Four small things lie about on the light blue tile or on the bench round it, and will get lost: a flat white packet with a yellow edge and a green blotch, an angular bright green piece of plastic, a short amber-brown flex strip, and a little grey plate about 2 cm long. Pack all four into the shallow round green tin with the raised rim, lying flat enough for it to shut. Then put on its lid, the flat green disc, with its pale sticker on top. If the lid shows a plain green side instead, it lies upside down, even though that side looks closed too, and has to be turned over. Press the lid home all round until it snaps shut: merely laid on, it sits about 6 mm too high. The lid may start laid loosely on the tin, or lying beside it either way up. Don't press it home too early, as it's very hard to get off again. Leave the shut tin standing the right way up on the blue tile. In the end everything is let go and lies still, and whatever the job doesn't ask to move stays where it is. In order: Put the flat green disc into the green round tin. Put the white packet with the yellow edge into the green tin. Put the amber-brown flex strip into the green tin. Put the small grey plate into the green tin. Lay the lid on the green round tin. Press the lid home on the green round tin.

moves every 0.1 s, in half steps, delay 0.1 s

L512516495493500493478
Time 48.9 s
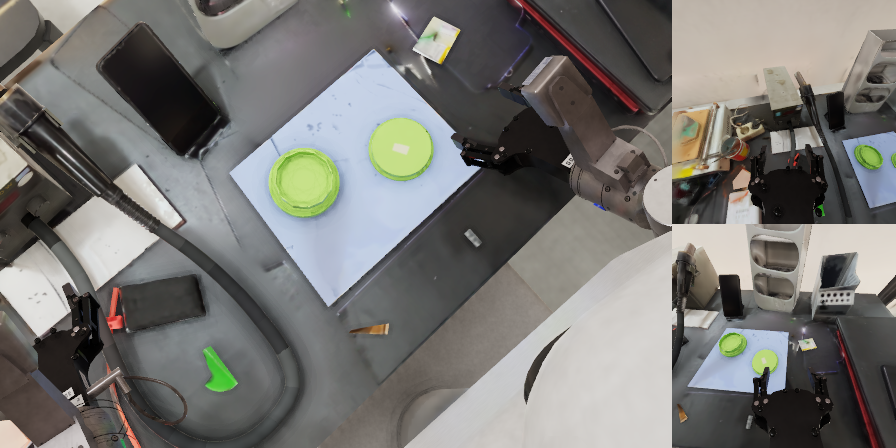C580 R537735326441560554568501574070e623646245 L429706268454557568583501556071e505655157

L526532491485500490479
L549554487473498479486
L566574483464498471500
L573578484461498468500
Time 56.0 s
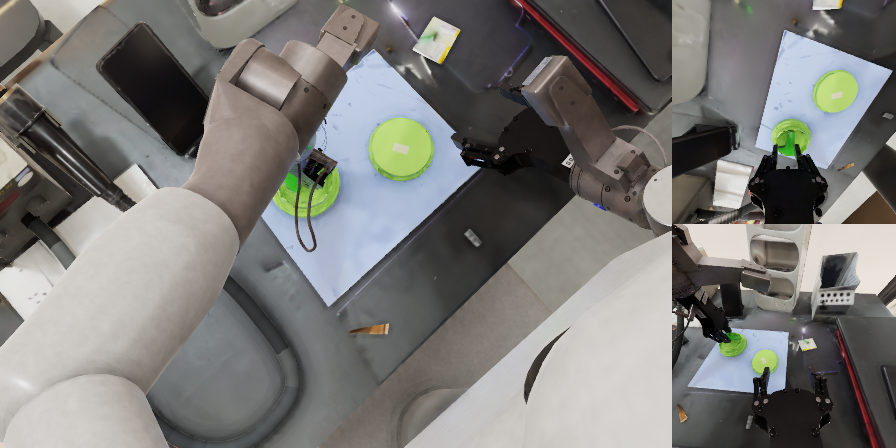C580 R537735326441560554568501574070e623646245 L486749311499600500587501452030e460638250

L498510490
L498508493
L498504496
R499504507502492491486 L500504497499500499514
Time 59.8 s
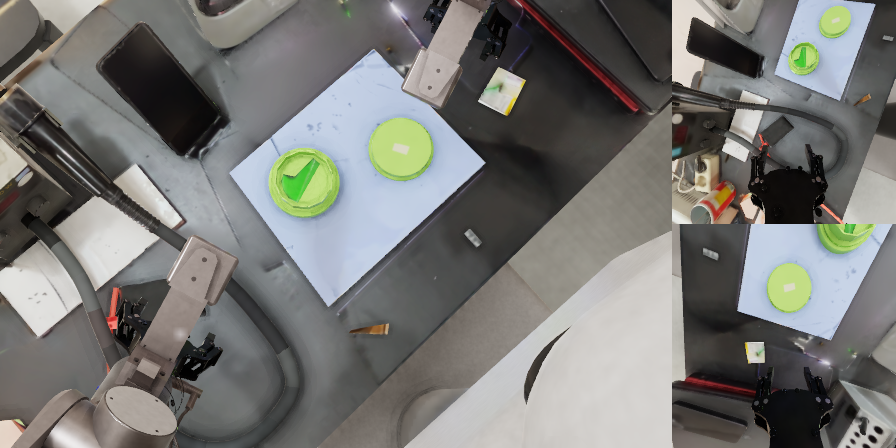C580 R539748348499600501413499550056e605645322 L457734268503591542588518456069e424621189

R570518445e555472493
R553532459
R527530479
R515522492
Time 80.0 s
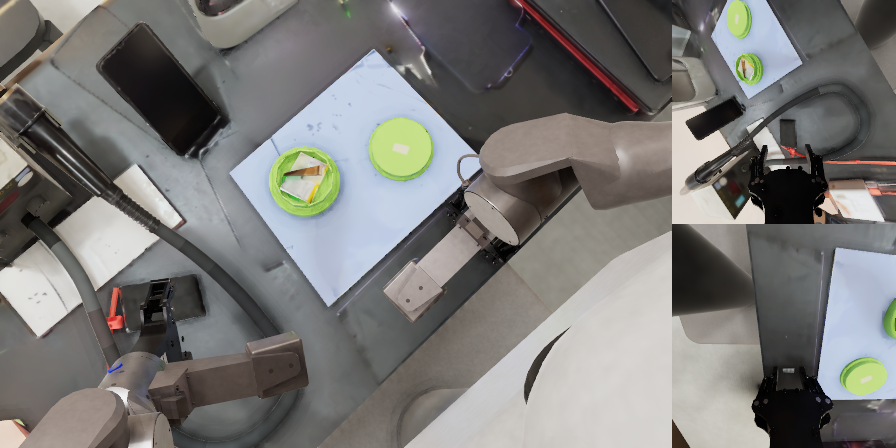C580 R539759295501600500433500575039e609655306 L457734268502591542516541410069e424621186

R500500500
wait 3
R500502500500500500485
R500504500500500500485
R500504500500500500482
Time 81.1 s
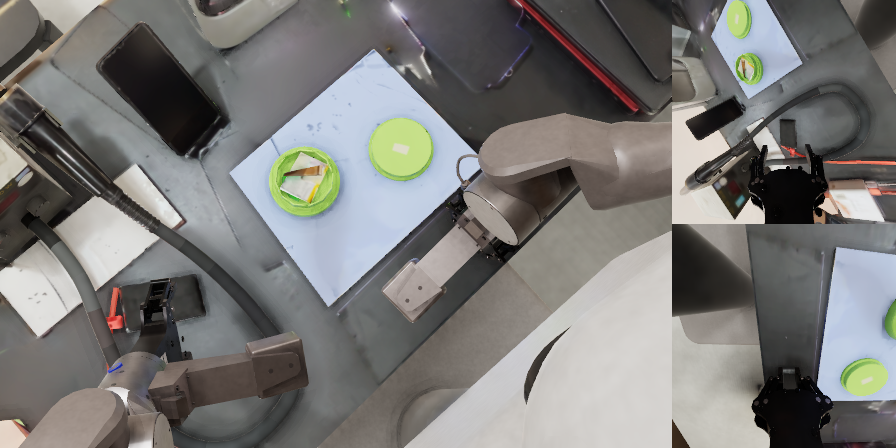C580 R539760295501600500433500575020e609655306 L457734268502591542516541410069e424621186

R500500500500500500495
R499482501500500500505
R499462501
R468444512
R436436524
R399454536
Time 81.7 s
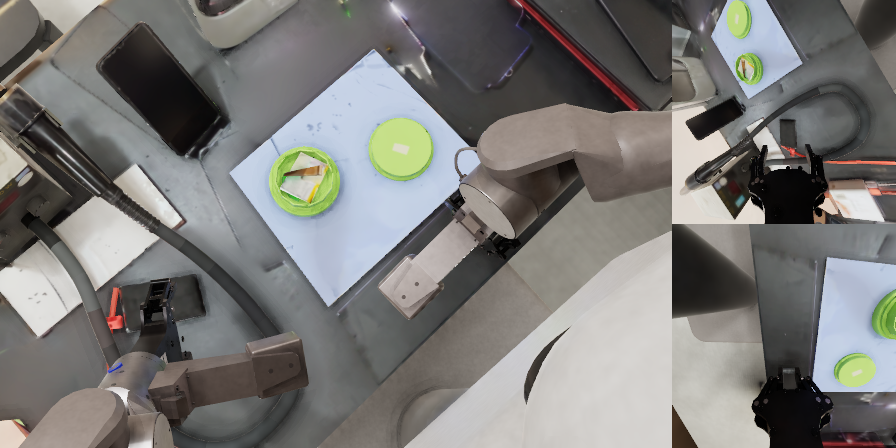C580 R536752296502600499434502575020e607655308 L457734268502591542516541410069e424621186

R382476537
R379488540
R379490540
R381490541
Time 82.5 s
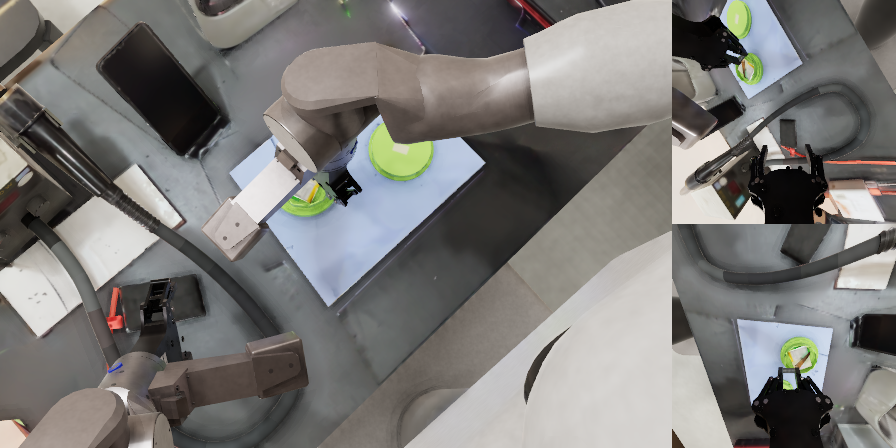C580 R492748309501600500433501574020e571658313 L457734268502591542516541410069e424621186

R476510508
R495508503e493494507
Re498492511
R500498506
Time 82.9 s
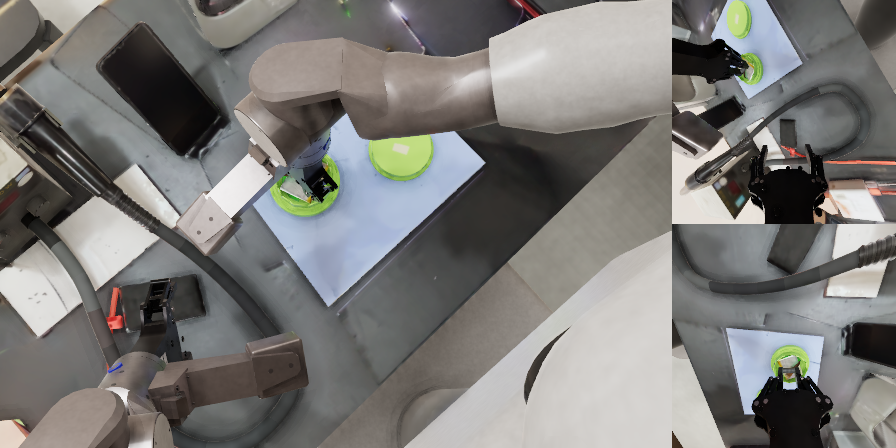C580 R489749310501600499433501575020e566657312 L457734268502591542516541410069e424621186

R502500507
R502500504
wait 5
R501504496
R505508491
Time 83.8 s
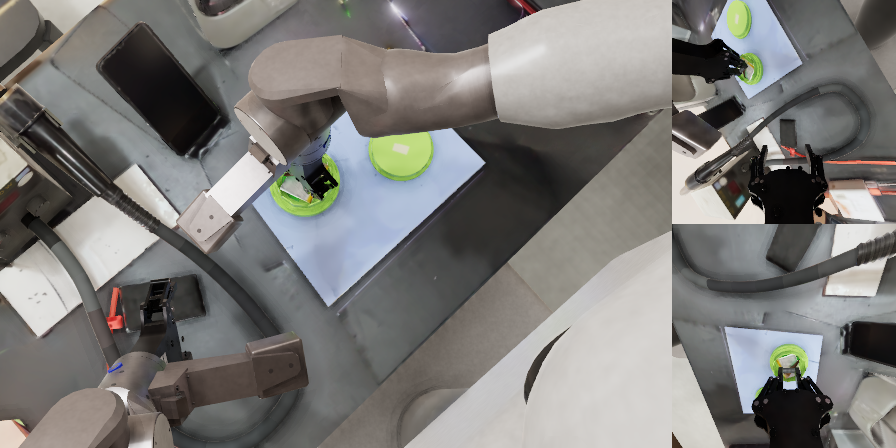C580 R489749311500600500433500575020e566657313 L457734268502591542516541410069e424621186

R505508488
R506508487
R504504493
R502502494
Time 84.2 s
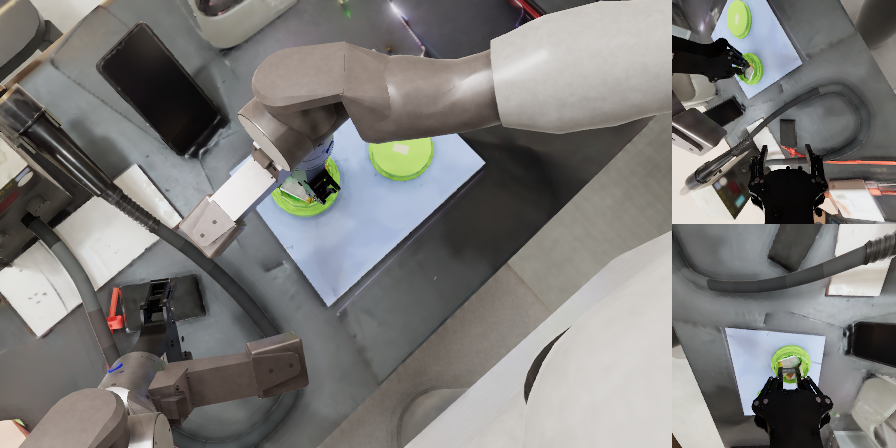C580 R490750309501600500434500575020e566657312 L457734268502591542516541410069e424621186

R501502496500500500514
R501502499500500500507
hold
hold
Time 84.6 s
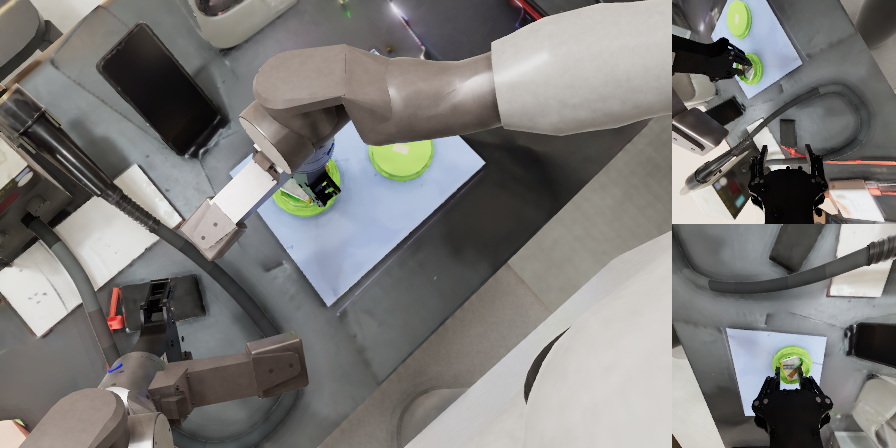C580 R490750309500600500434500575028e566658312 L457734268502591542516541410069e424621186

hold
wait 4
R499490499
R499480499
R510470506500490500540
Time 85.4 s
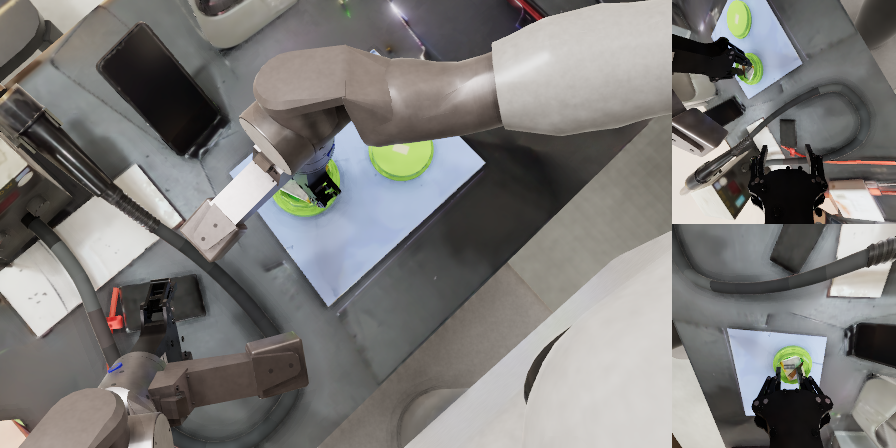C580 R490749309500600500434500575028e567657313 L457734268502591542516541410069e424621186

R518466516501480501540e520470550
R554482545501468501531e549460562
R585498573503458500511
R608510586503458497500
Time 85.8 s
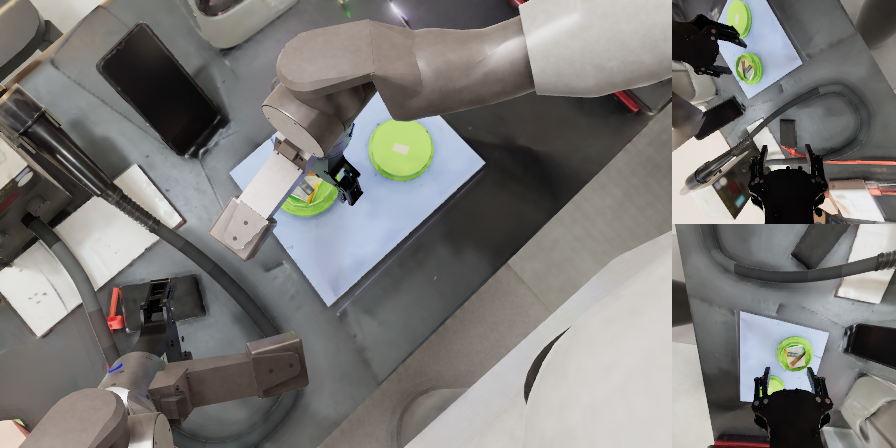C580 R497745313499600499421500561068e573652321 L457734268502591542516541410069e424621186

R608508580501458499500
R595510571503464500500
R583514563503468500500
R547518534501478499500
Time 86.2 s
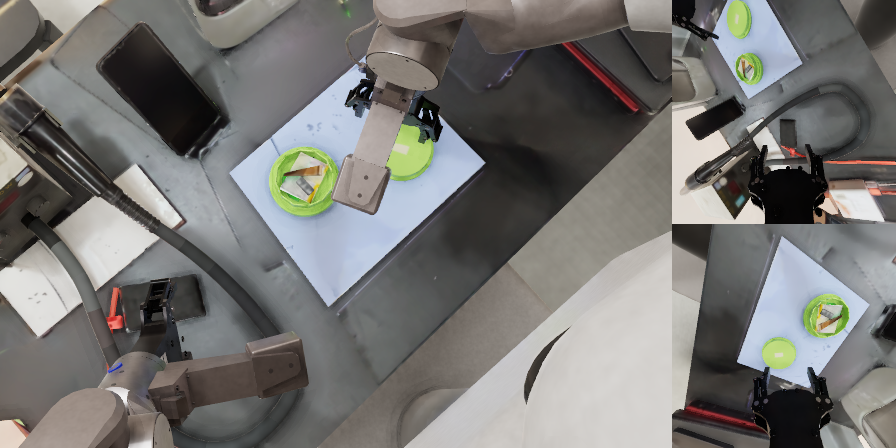C580 R516748327500600500407500536069e588645328 L457734268502591542516541410069e424621186

R521518519501492499500
R500510503
hold
hold
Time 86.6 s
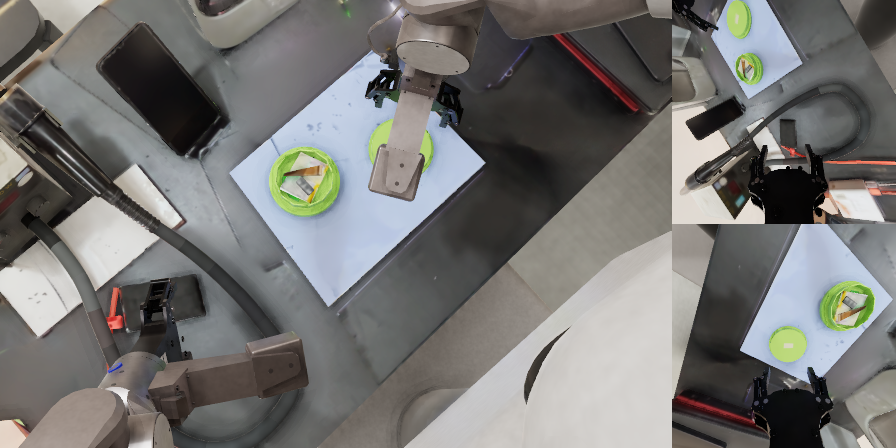C580 R521750331500600500404500530069e591643329 L457734268502591542516541410069e424621186

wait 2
R500510500
R501520499
R503528497499502499500
R502532494
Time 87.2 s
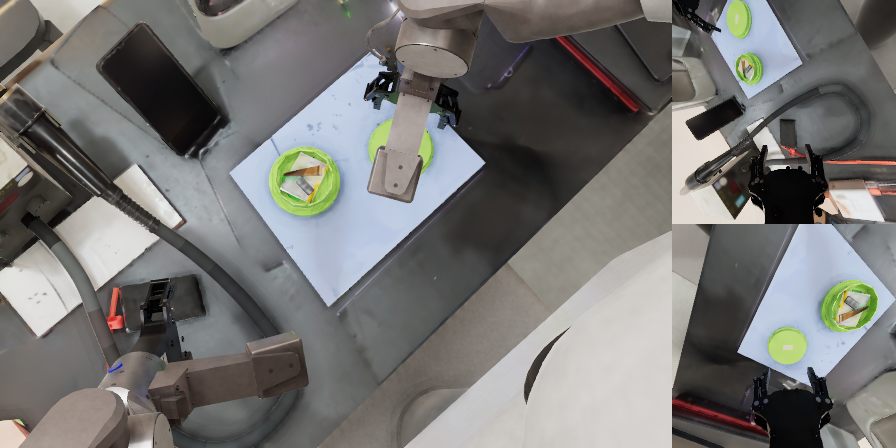C580 R520752331500600501405500530069e590644329 L457734268502591542516541410069e424621186

R501528496
R503522497
R500510494
R498504487
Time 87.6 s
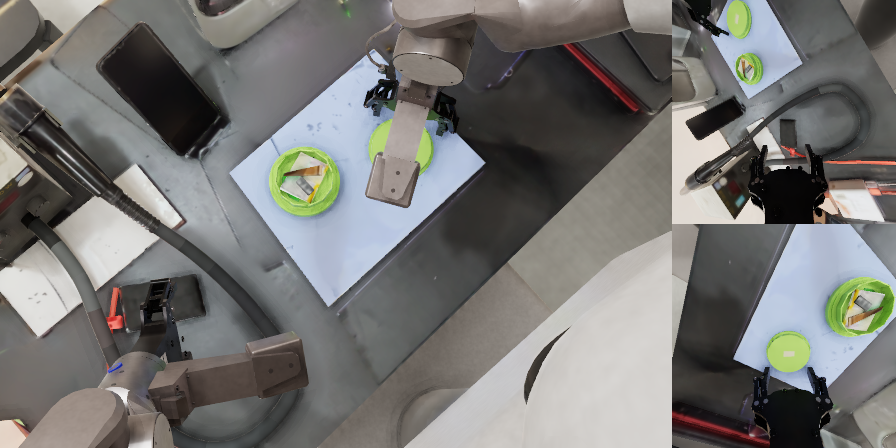C580 R521757330500600500405500530069e588646327 L457734268502591542516541410069e424621186

R498502485
R498500485
R496500486
R495500488
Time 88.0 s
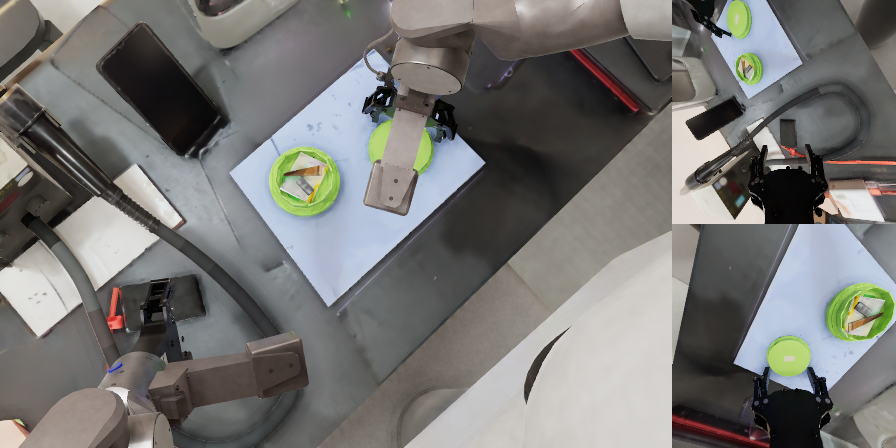C580 R520758328500600500405500531069e588647327 L457734268502591542516541410069e424621186

R498500487
R498500487
R498500487500500500494
R499500489500500500494
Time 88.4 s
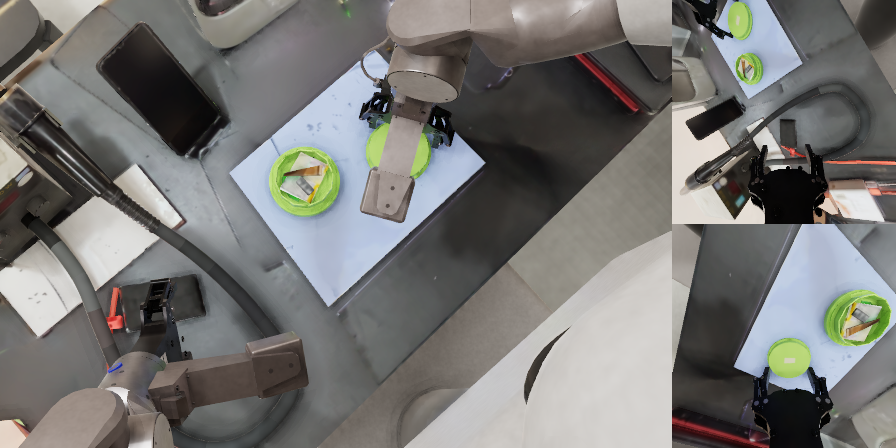C580 R519757326500600500405500531069e588647326 L457734268502591542516541410069e424621186

R501500490500500500488
R500500492500500500488
R500500492499500499482
R498500493499500499482
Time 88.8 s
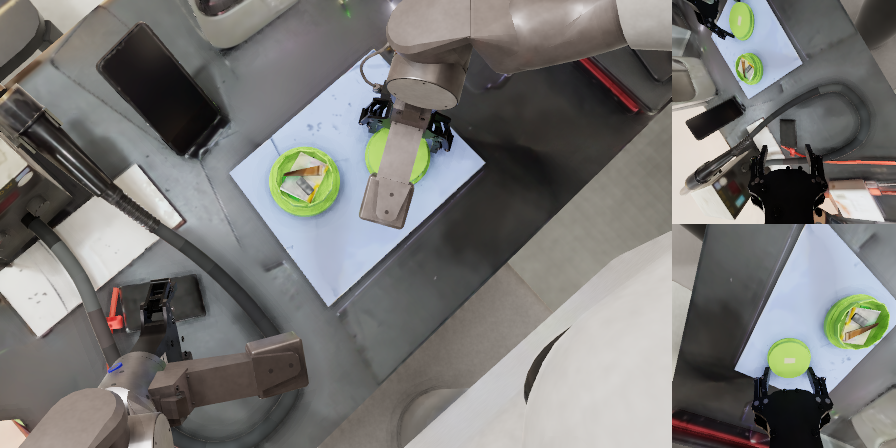C580 R519757325500600500405500531068e588647326 L457734268502591542516541410069e424621186

R498500496500500500482
hold
hold
hold
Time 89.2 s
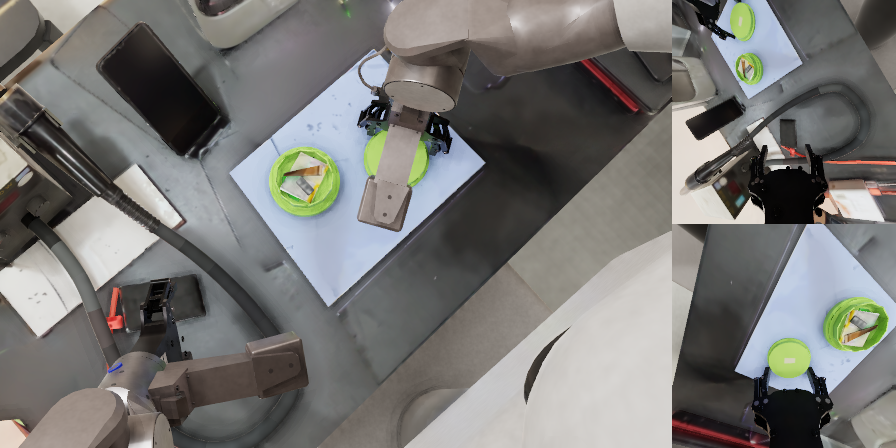C580 R519757324500600500405500531068e588647326 L457734268502591542516541410069e424621186

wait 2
R503478500
R503454500
R474428496
R444412493
R396440482500502503490
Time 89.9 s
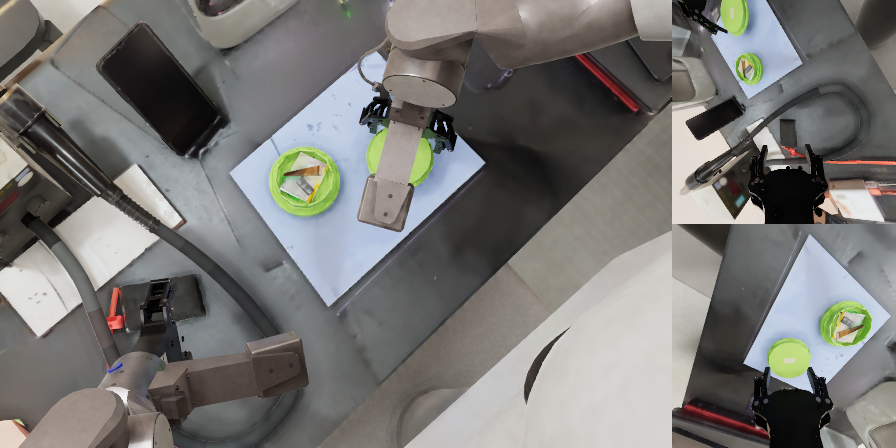C580 R516746322502600500405502531068e585646327 L457734268502591542516541410069e424621186

R365476474
R379508473500502503490
R408524480
R456528493e443500489
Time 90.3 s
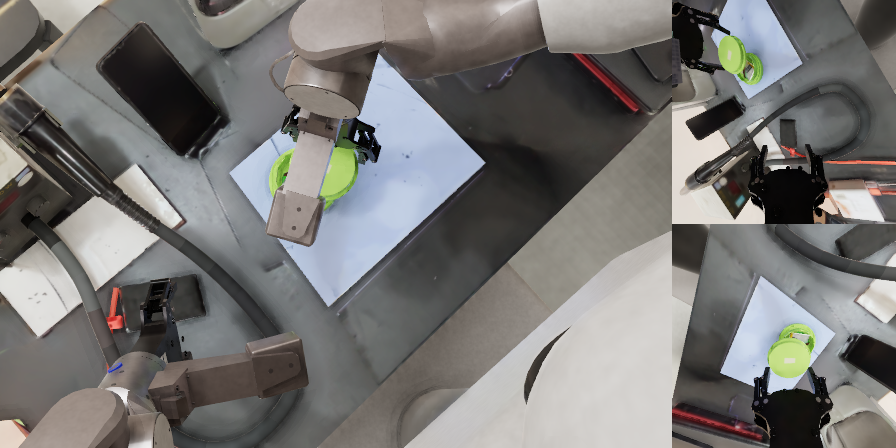C580 R496745318500600500405500532068e572648326 L457734268502591542516541410069e424621186

R481522497e469492499
R498512509
R499504504
R497498500
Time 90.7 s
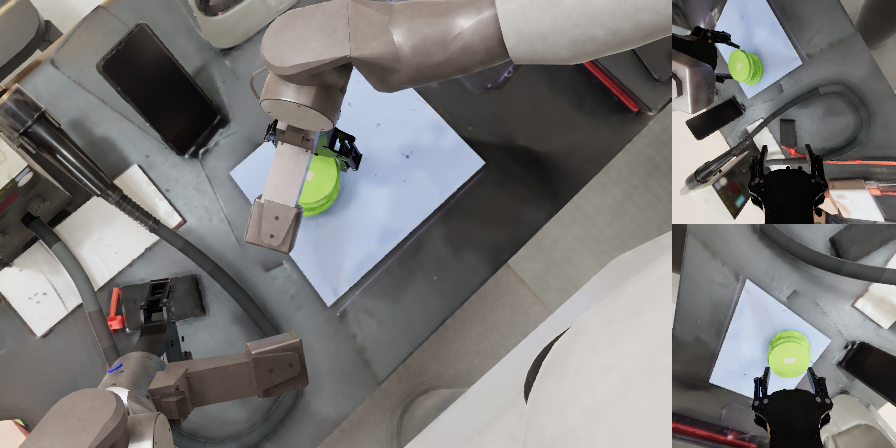C580 R492749317500600500405500533068e565648324 L457734268502591542516541410069e424621186

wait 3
R496502502
R496506502
R497508500
R499508499
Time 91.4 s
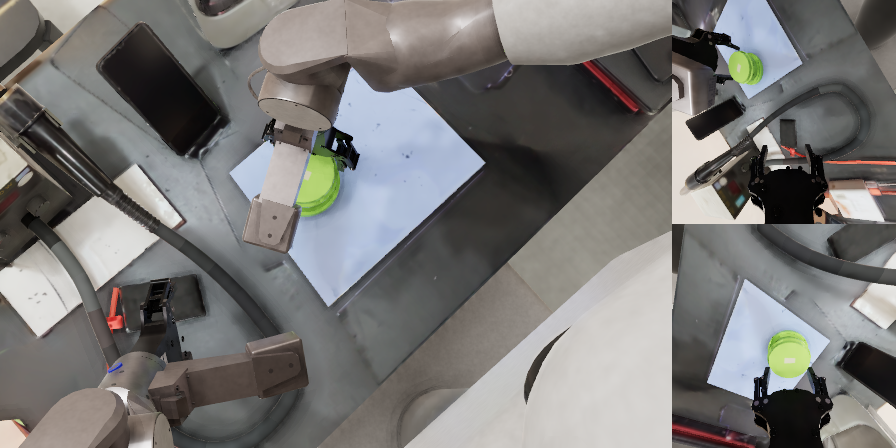C580 R492749318500600501405500532068e565648324 L457734268502591542516541410069e424621186

R500508497
R500508497
R501508499e490494505
R501508499e490492505
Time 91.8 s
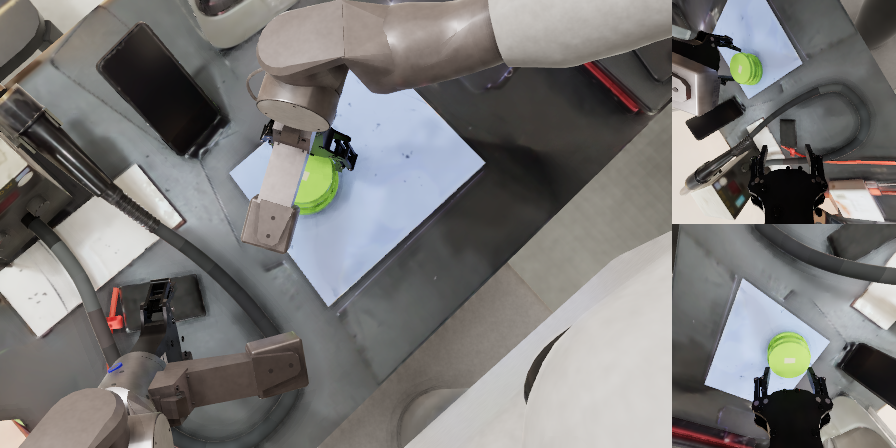C580 R491751317500600500405500533068e564648324 L457734268502591542516541410069e424621186

R500506503
R499506501
R500506500
R500506500
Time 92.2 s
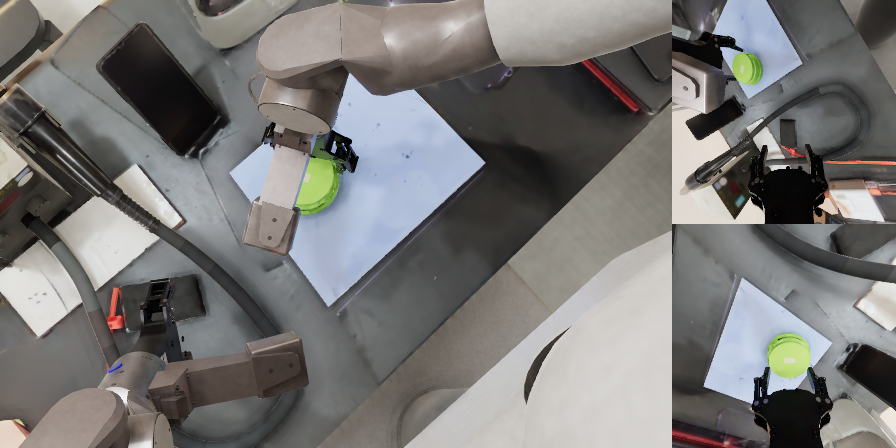C580 R491752318500600501405500532068e563647324 L457734268502591542516541410069e424621186

R500504500
R501504499
hold
R500500500
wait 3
R500502500500500500514
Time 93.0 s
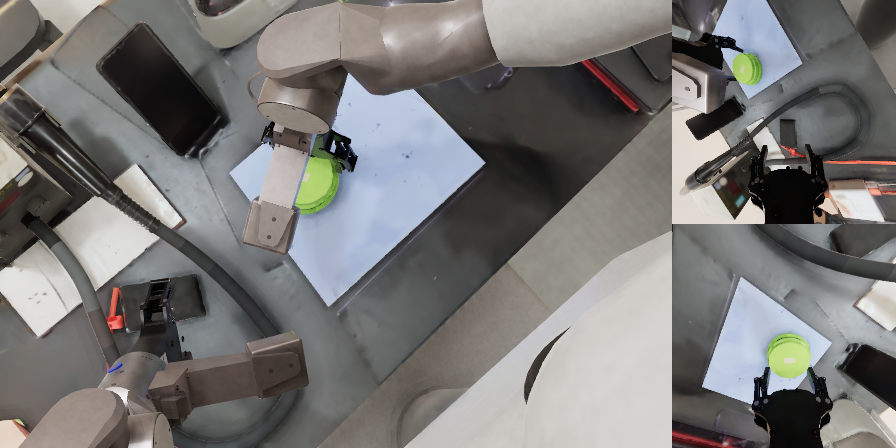C580 R491752318500600500405500532068e563647324 L457734268502591542516541410069e424621186

R500504500
R500506500
R500506500
R503504503
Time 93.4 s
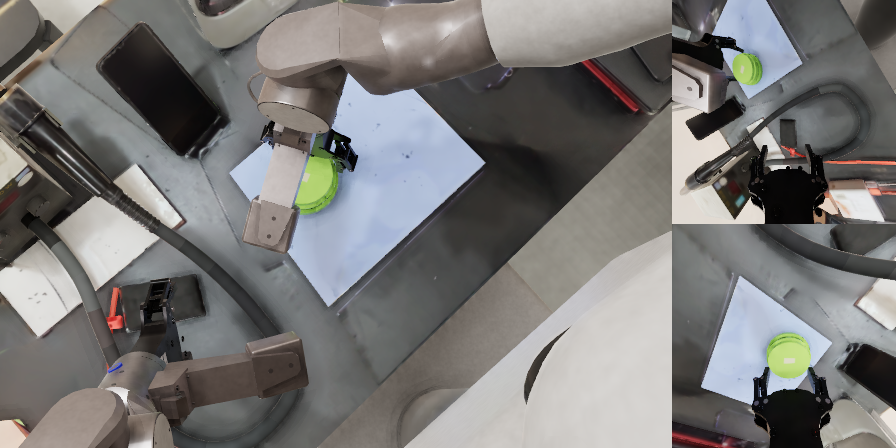C580 R491753318500600501405500532069e563647324 L457734268502591542516541410069e424621186

R503504505
R505492507
R506480508
R503466505
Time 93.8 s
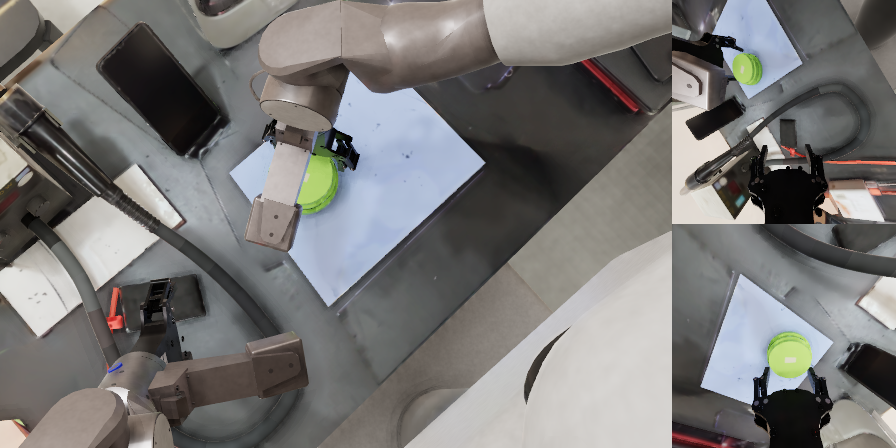C580 R492752319500600500405500532069e563647324 L457734268502591542516541410069e424621186

R499460504
R492472488500500500460
R487490472500500500460e486492504
R486502461500500500462e480496496
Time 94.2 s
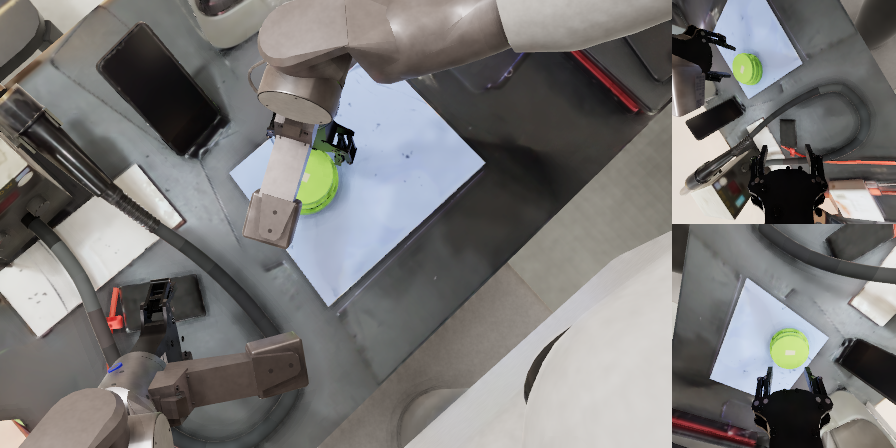C580 R492747317501600500406500533048e564645326 L457734268502591542516541410069e424621186

R485506463501498501481
R490510475500498503492
R497512489
R503510497
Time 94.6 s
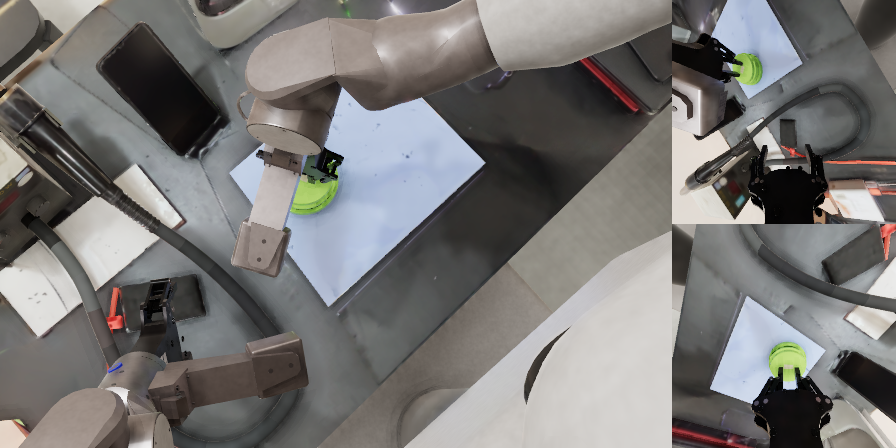C580 R489748312499600500405499532020e561646325 L457734268502591542516541410069e424621186

R501504499
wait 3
R500504500
R500506500
R500506500
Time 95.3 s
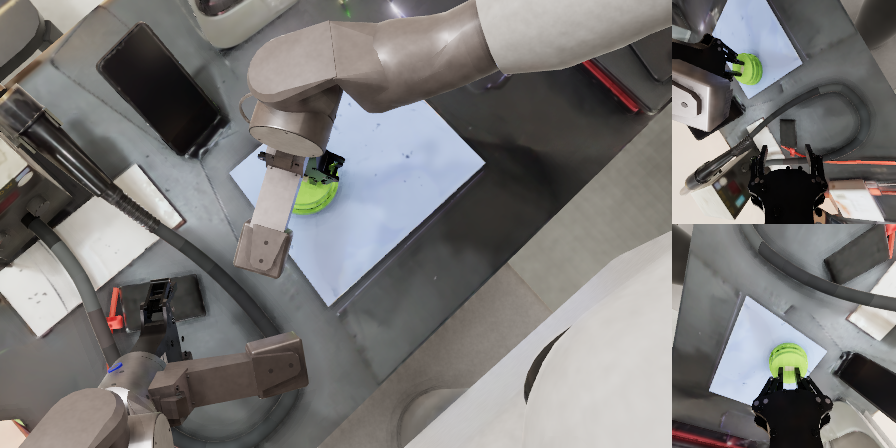C580 R489749312499600500405499532020e561646325 L457734268502591542516541410069e424621186

R500504500
R500504500
R501506499
R501506499
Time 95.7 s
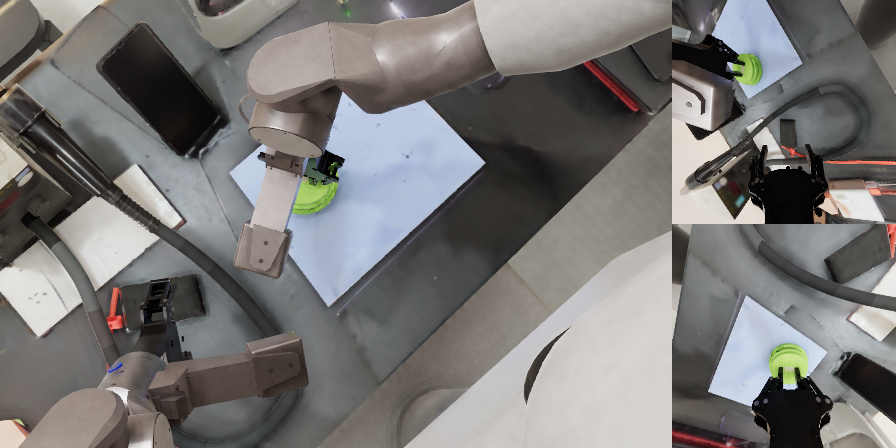C580 R489750312499600500405499532020e561646324 L457734268502591542516541410069e424621186

R501508499
R501508499e492496500
R503508500e490494502
R503506503
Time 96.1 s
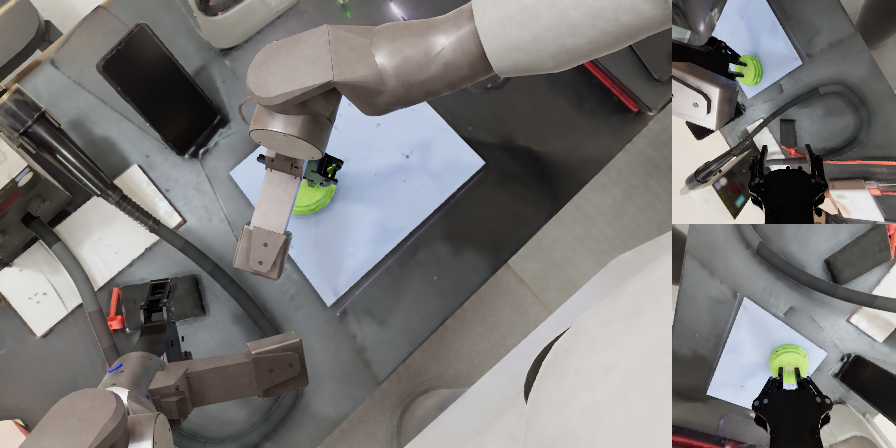C580 R489751311499600500405499532019e560646324 L457734268502591542516541410069e424621186

R502504504
R502506504
R502508504
R502506504
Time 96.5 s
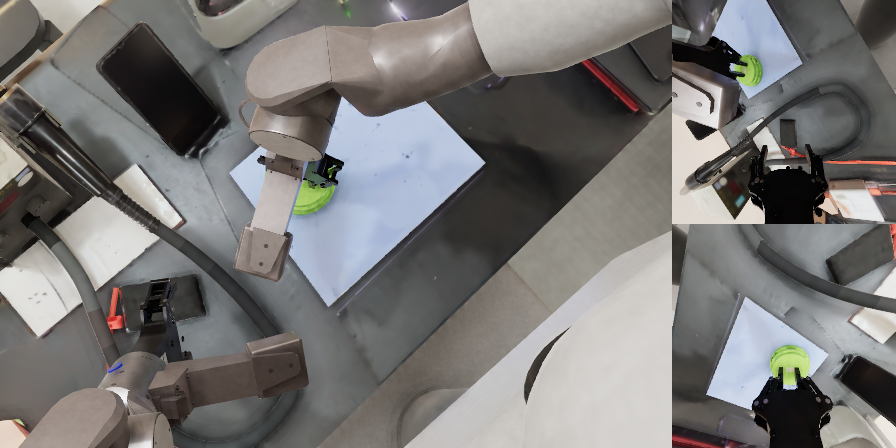C580 R489751311499600500405499532019e560646324 L457734268502591542516541410070e424621186

R503506503
R504506504
R504506504
R504506504
R504506504
R504506504
R504506504
R506488502
R507470504
R533446511501500499540
